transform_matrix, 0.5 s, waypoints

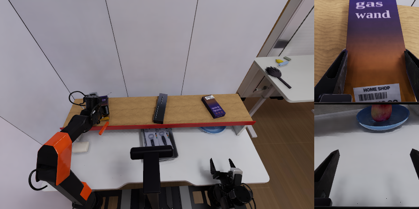R 128 -337 99, 99 -4 -10, -6 -99 -13, 93. L 429 290 194, 79 12 -60, 14 -99 -1, 69. Camera -106 -14 840, 64 -2 -77, -5 -100 -1
right matrix: 0.090 -0.057 0.994 0.128 -0.131 -0.990 -0.045 -0.337 0.987 -0.126 -0.097 0.099; gripper: 0.093
left matrix: 0.592 0.140 0.794 0.429 0.078 -0.990 0.116 0.290 0.802 -0.007 -0.597 0.194; gripper: 0.069

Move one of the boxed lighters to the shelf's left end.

left matrix: 0.591 0.021 0.807 0.435 0.015 -1.000 0.015 0.392 0.807 0.003 -0.591 0.196; gripper: 0.056
